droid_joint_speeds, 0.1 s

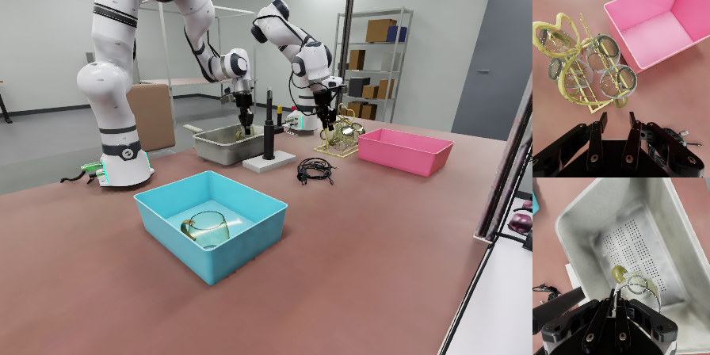R joints 55 18 34 -126 -32 131 -139, 59 -1 111, 24 -9 -97, -92 30 -26, 8. L joints 40 -44 -93 -142 -40 130 -83, 334 236 142, 15 24 -96, 89 -46 2, 46. Camera 990 -823 429, -64 65 -40, 71 70 1

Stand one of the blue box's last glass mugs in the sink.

[0.02, 0.07, -0.03, 0.01, -0.06, 0.03, 0.04, 1.00, 0.00, 0.00, 0.00, 0.00, 0.00, 0.00, 0.00, 0.48]
